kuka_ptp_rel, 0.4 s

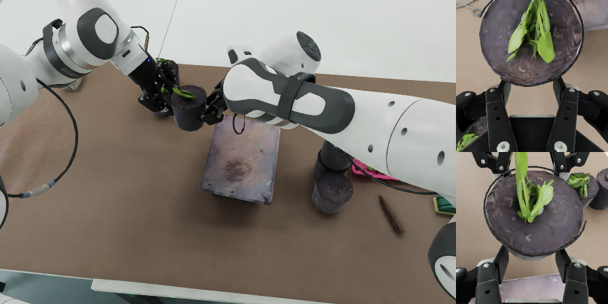R joints 28 18 12 -101 41 146 -69, 546 125 205, 13 65 -75, 98 -18 1, 56. L joints -14 6 2 -108 -34 111 104, 561 209 201, -8 -50 -86, -99 16 0, 56. Camera -10 5 864, 54 6 -84, 9 -100 -1

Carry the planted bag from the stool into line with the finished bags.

R: PTP_REL {A1 2.77, A2 7.28, A3 -0.81, A4 10.58, A5 -4.80, A6 -1.65, A7 5.56}
R: GRIP(56.4)
L: PTP_REL {A1 2.57, A2 1.74, A3 1.83, A4 2.56, A5 0.39, A6 -2.72, A7 3.19}
L: GRIP(56.0)
